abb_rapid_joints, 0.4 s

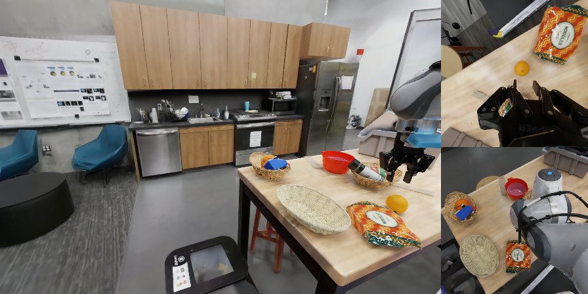R joints -24 -25 -21 -153 -12 130 1, 268 -276 109, -2 0 -100, 61 79 -1, 48. Camera 63 500 414, 85 -42 -33, -45 -89 -1
MoveAbsJ [-24.4,-24.9,-21.4,-153.2,-11.8,130.1,1.1], vmax, fine, tool0;
g_MoveTo 48.0;

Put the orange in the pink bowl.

MoveAbsJ [-26.2,-29.0,-21.7,-159.1,-13.1,133.4,3.0], vmax, fine, tool0;
g_MoveTo 78.5;
